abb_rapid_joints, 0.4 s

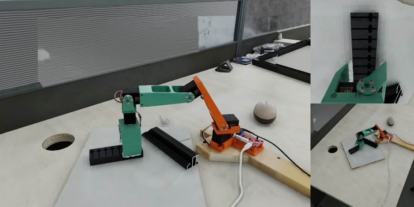R joints -20 26 -33 91 -74, 191 69 34, 0 -2 -100, 47 -88 2, 43. Camera 26 490 348, 22 -88 -41, -97 -24 -1
MoveAbsJ [-19.7,25.7,-32.6,91.2,-73.6], vmax, fine, tool0;
g_MoveTo 43.3;

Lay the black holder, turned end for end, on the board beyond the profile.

MoveAbsJ [-19.5,11.9,-24.4,92.2,-74.0], vmax, fine, tool0;
g_MoveTo 43.0;
